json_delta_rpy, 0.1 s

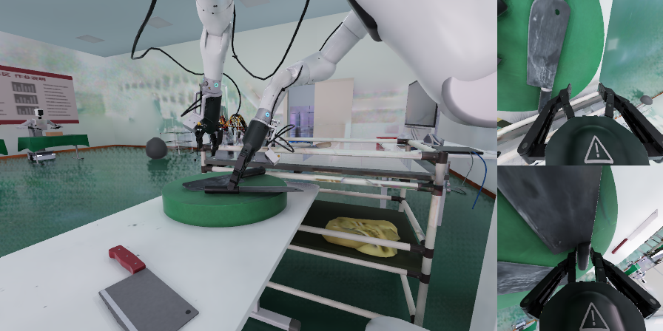R 381 137 91, 14 53 -84, -48 77 41, 31. L 574 52 195, 41 -24 -88, 91 13 39, 65. Camera -98 709 306, 57 -80 -19, -82 -58 -2

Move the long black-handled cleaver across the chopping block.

{"right": {"position": {"x": -2.5, "y": 0.0, "z": 5.6}, "rotation": {"roll": 2.2, "pitch": 1.7, "yaw": -1.0}, "grip": 0.00}, "left": {"grip": 0.66}}
